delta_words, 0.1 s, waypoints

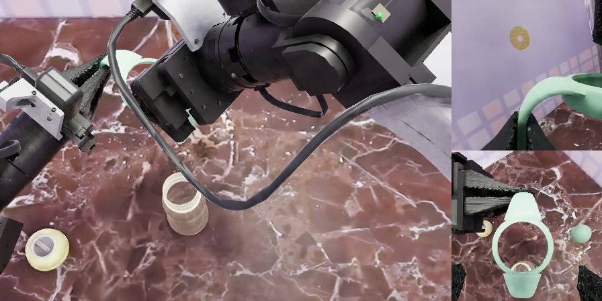R -64 424 284, -61 73 30, 57 15 81, 91. L -147 471 334, 64 -13 76, 76 30 -59, 7. Camera 761, -2 90 43, 100 2 0

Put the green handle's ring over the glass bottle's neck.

R left 7 down 4 away 4 tipaway 0 open 1 L down 2 tipnear 1 ccw 1 close 7
